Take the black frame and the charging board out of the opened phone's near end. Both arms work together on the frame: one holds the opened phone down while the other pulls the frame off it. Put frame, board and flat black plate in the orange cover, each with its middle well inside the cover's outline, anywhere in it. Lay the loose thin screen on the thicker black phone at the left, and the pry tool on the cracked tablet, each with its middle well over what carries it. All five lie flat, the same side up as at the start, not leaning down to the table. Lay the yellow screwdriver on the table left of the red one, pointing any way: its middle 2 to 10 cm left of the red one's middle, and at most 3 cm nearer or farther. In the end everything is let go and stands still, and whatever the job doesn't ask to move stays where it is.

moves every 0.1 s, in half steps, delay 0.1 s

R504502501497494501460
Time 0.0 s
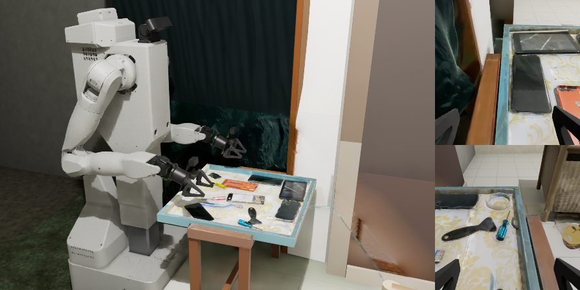C519 R493673629589534468466503406089e346667690 L533680746588538470469498405089e381666792

R508502503496488505460 L497504497
R515506505492478510470 L497506497
R523508506489470513490 L499504497
R530512504486464514500
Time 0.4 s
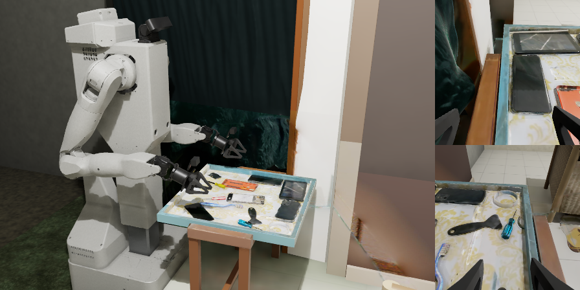C519 R494674631590537477475499403045e345667683 L533680746588538470469498405089e381666792

R534514506486464516500
R537514504484464516500
R537512504485464514500
R537512502486466514500
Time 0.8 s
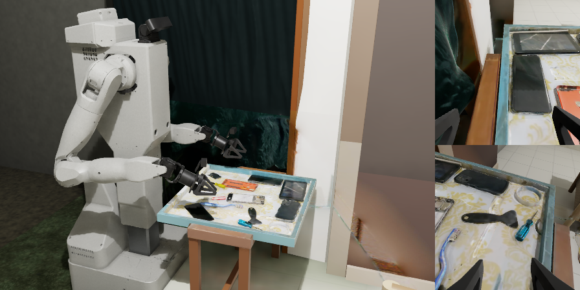C519 R501677634589545496501490401045e348667661 L533680746588538470469498405089e381666792

R535514502486466516500
R537512502485464514500
R536510500485464514500
R537510496485466514500
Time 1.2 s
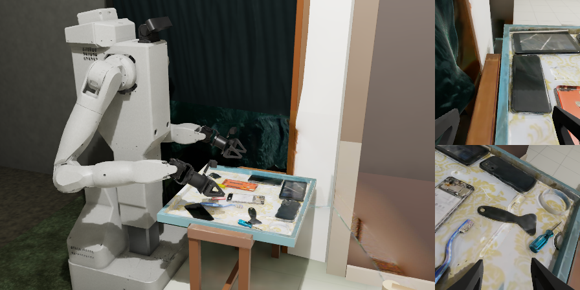C519 R507680637582555514527483405045e355665640 L533680746588538470469498405089e381666792

R537510498485466514500
R537510496485466514500
R538508494485466514500
R541506493485468514500
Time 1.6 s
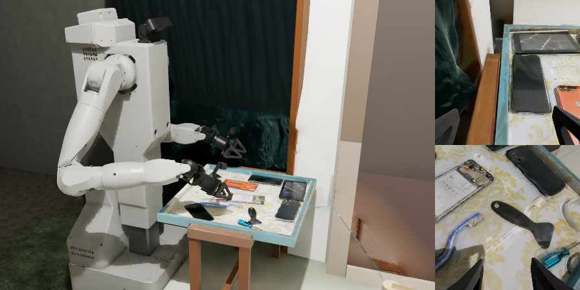C519 R513685640570565527551480417045e367660623 L533680746588538470469498405089e381666792

R542504496485466512500
R542506496486466514500
R542506496486466514500e584464447
R542504494487466512500e585466456
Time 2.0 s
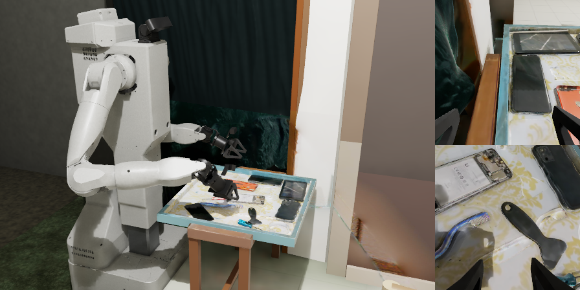C519 R519688642556574536571480432045e380654611 L533680746588538470469498405089e381666792

R534500493488476509500e564474467
R534500493488474509500e568476475
R537504498488468511500
R540506499487466512500
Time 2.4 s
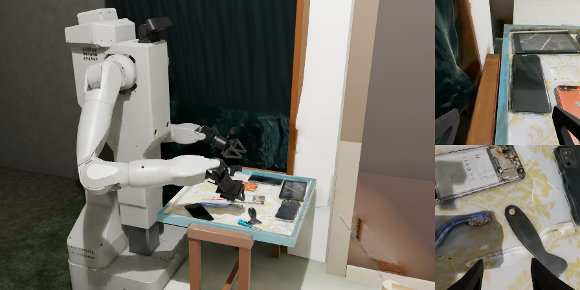C519 R524690643542581541585482450045e394649606 L533680746588538470469498405089e381666792

R547502499487466512500
R549500505487466512500
R547502506489466513500
R542502506490468511500
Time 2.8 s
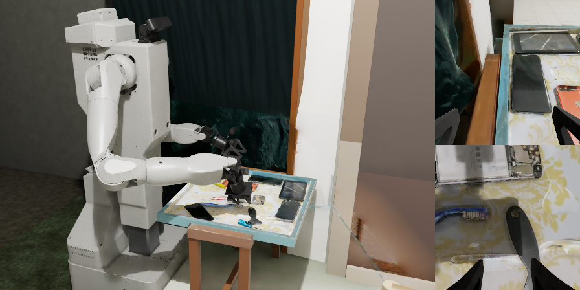C519 R529694643523589541595488473045e409645604 L533680746588538470469498405089e381666792

R533496503494480506500
R525498502493478508500
R516504502492474512500
R513510500492480510500
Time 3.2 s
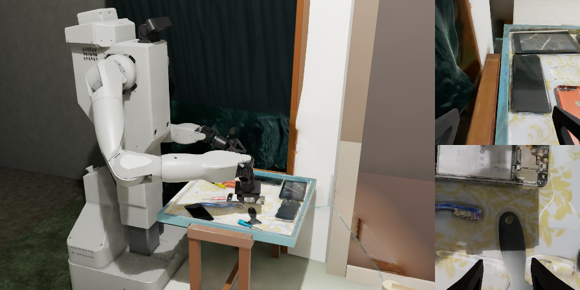C519 R534695644509592538599494491045e422642606 L533680746588538470469498405089e381666792

R515500505496486505500
R508506501496486505500
R504508499496488505500
R502510501497494503500e515486495
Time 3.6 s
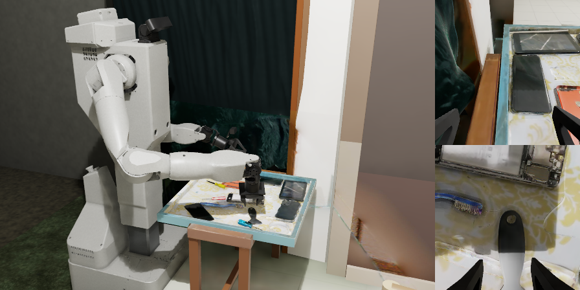C519 R536697644500594535600499502045e428640608 L533680746588538470469498405089e381666792

R501506503e507486492
hold
R503496492
R503498492
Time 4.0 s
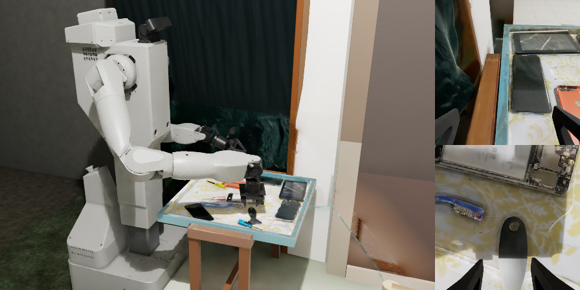C519 R535698646498594533600500505045e430639608 L533680746588538470469498405089e381666792

R499500496
hold
hold
hold
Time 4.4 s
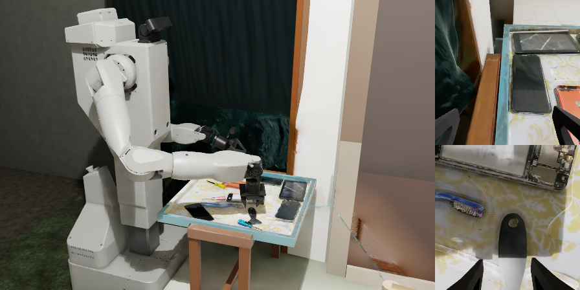C519 R535698645498594534600500505045e430639608 L533680746588538470469498405089e381666792

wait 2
R502502501
R503506499
R503510497
R504512495500502500500
R504514495
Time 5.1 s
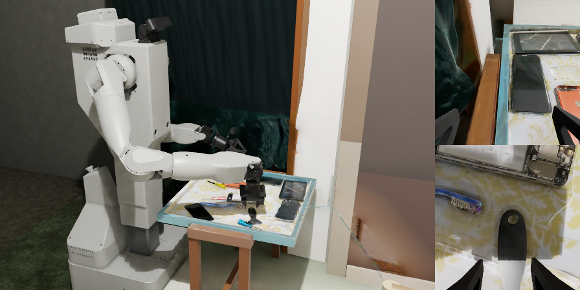C519 R536699644499594533600500504045e430639608 L533680746588538470469498405089e381666792

R504516495500504500500
R503516497
R503516499e505496498
R502514501e505494498
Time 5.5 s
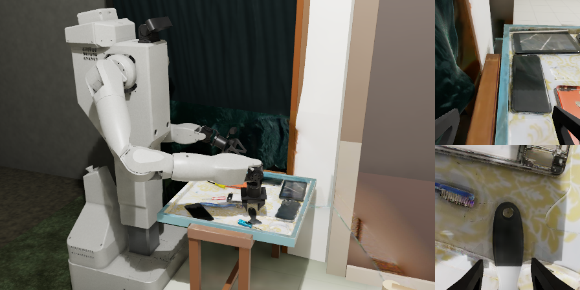C519 R537701642500594534600499501045e430639608 L533680746588538470469498405089e381666792

R500516500
R503510499
R502512501
R501514503
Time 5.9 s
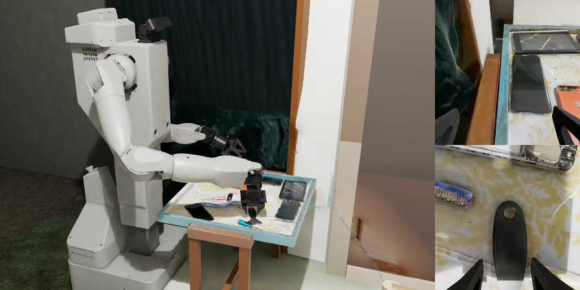C519 R537704642500594533600500501045e431638608 L533680746588538470469498405089e381666792

R501516504
R501514504
R499516504
R499512504
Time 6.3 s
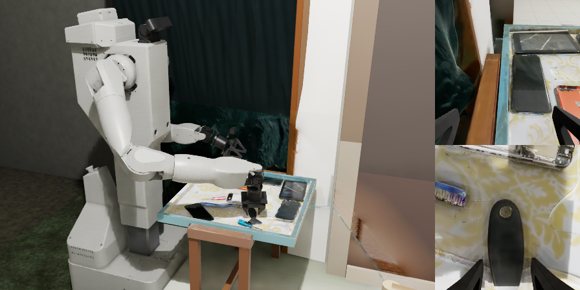C519 R538705642500594534600499501045e431639608 L533680746588538470469498405089e381666792

R499508504
R501506503
R501506503
R500500500
hold
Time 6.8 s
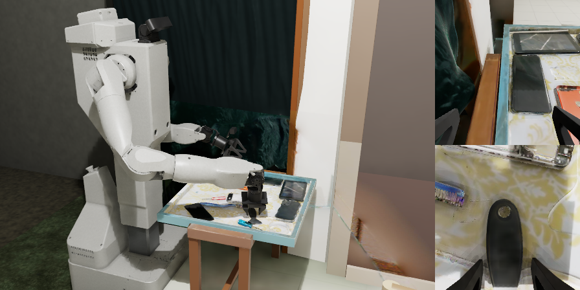C519 R538706642500594534600500501046e432639609 L533680746588538470469498405089e381666792

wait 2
R500502500500500500495
R500502500500500500495
R500500500500500500492
R502500501500500500492
R502500501500500500492
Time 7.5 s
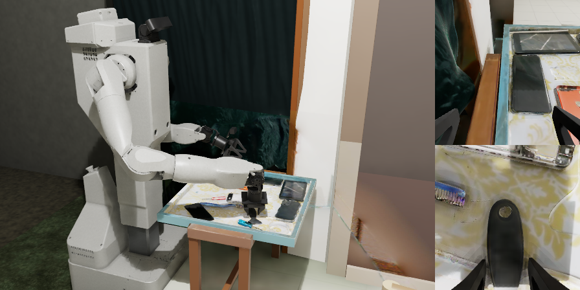C519 R538706642500594534600500502038e432639609 L533680746588538470469498405089e381666792

R500502500500500500492
R502502501500500500492
R502502501501500498492
R502502501501500498495
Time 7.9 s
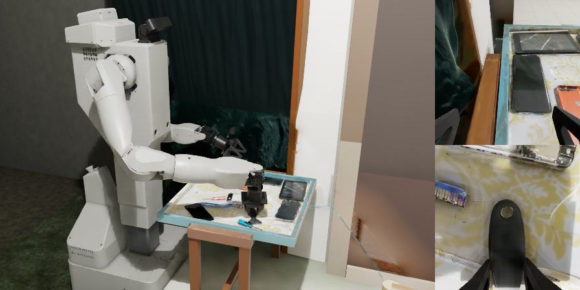C519 R538706642499594534600500502031e432639609 L533680746588538470469498405089e381666792

R502502501500500500495
R500500500500500500506
hold
hold
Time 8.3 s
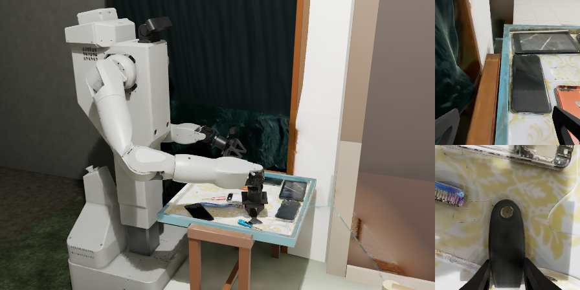C519 R538706642500594534600499502031e432639609 L533680746588538470469498405089e381666792

hold
R499492502
R501486504
R502466507
R503450510
R510444519501506503500
R521446520499514502500
R540458537500518500500
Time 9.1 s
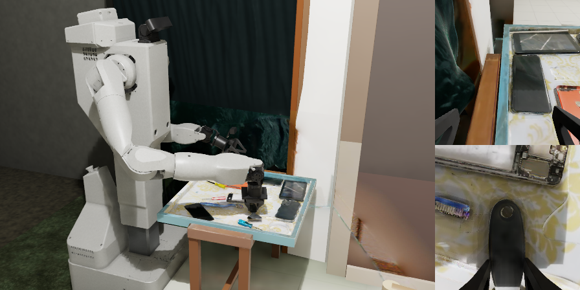C519 R538701645500594533600500498031e433638609 L533680746588538470469498405089e381666792

R547474553502518501500
R545484560502516501500
R544490562502514501500
R548494557502516501500
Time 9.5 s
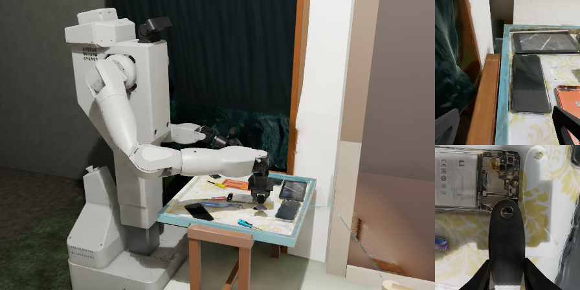C519 R547696655505594534599500486031e438639614 L533680746588538470469498405089e381666792

R555494555502518501500
R535494540502510501500
R536490549502510501500
R544492549501516503500
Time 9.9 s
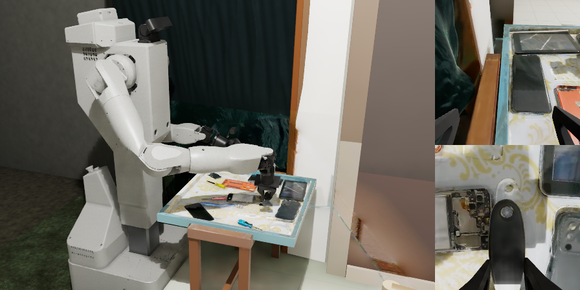C519 R555696664508594533597500476031e445640622 L533680746588538470469498405089e381666792

R554494553500518500500
R536490549502510501500
R535490551504510501500
R543490551502514501500
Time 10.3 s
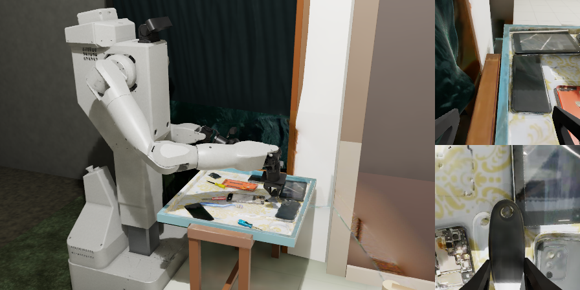C519 R564697672512594532594499466031e452640630 L533680746588538470469498405089e381666792

R553492555502518501500
R534490548502510501500
R536488553504510501500
R543492551501516503500
